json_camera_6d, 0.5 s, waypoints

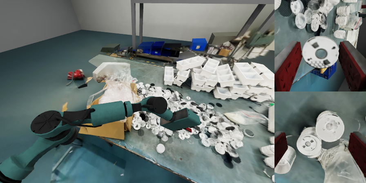R 700 246 404, 0 69 72, 92 -28 27, 56. L 272 183 433, 83 48 27, 51 -48 -72, 32. Base. Camera 601, 0 -70 -72
{"right": {"position": [0.700, 0.246, 0.404], "rotation": [-0.385, -0.666, 0.639, 0.923, -0.279, 0.266], "gripper": 0.056}, "left": {"position": [0.272, 0.183, 0.433], "rotation": [0.215, -0.736, 0.642, 0.510, -0.476, -0.717], "gripper": 0.032}, "base": [0.000, 0.000, 0.000]}

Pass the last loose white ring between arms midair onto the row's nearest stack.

{"right": {"position": [0.431, 0.156, 0.435], "rotation": [-0.851, -0.515, 0.103, 0.476, -0.672, 0.567], "gripper": 0.056}, "left": {"position": [0.273, 0.183, 0.432], "rotation": [0.215, -0.736, 0.642, 0.510, -0.476, -0.717], "gripper": 0.028}, "base": [0.000, 0.000, -0.001]}
